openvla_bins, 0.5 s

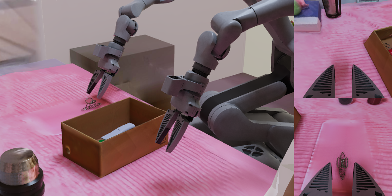R -232 -21 2054, -43 90 -3, -66 -29 69, 67. L 55 141 1439, -43 90 12, -48 -34 81, 53. Camera 833, 0 -92 -38

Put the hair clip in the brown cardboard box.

119 146 131 128 127 128 147 128 128 128 128 128 128 114
